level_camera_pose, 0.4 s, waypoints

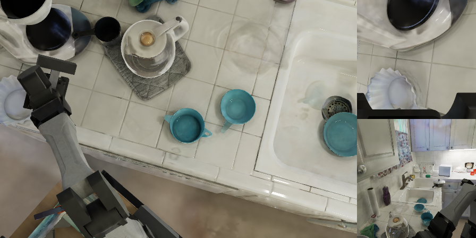R -372 1168 262, -35 81 47, 89 45 -11, 43. Camera 1252, 0 98 18, 100 0 0
R407792315465581547589545489043

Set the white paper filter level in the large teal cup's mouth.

R401804316466582546589543488042
